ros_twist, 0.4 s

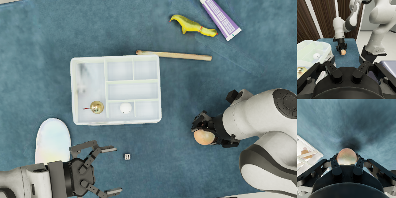R 341 -159 33, -17 40 -90, -66 -73 -20, 57. L 289 87 237, 4 -90 -42, -100 -5 0, 85. Camera 375 2 998, 9 -1 -100, -10 -99 0

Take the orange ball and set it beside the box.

right_twist: {linear: {x: -0.011, y: 0.050, z: 0.141}, angular: {x: 0.23, y: -0.20, z: 0.13}}
right_gripper: {position: 0.017}
left_twist: {linear: {x: 0.000, y: 0.000, z: 0.000}, angular: {x: 0.00, y: 0.00, z: 0.00}}
left_gripper: {position: 0.085}
